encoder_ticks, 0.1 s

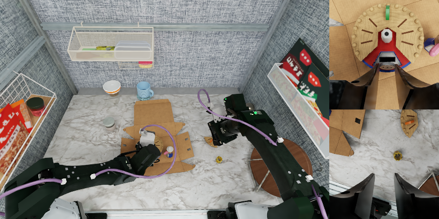R joints 7 77 73 -63 -7 -17, 272 -262 191, 38 18 -91, 42 -91 0, 32. L joints -58 89 44 -2 -37 -31, 268 49 78, 80 -14 -58, -19 -98 -3, 25. Camera -76 -17 806, 65 -2 -76, -2 -100 1
2124,2923,2881,1332,1963,1854,32,1387,3063,2546,2025,1632,1697,25

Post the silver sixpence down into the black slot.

2124,2923,2881,1332,1963,1854,31,1387,3063,2550,2050,1616,1684,0
